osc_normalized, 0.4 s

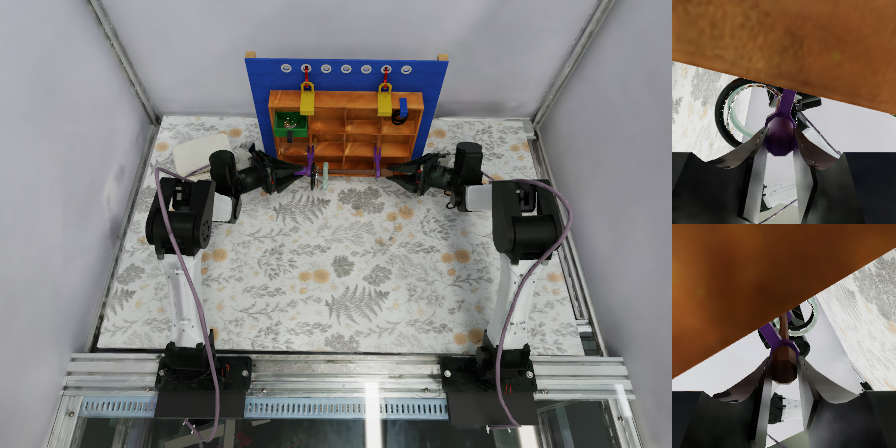R 474 -120 112, 47 85 -26, -50 1 -87, 21. L 475 123 114, 54 -83 -12, 23 1 97, 21. Camera -176 25 981, 50 0 -87, 0 -100 0

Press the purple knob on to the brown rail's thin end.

[0.007, -0.001, 0.000, 0.000, 0.000, 0.000, 0.28, 0.010, 0.004, -0.002, 0.003, -0.001, 0.016, 0.27]
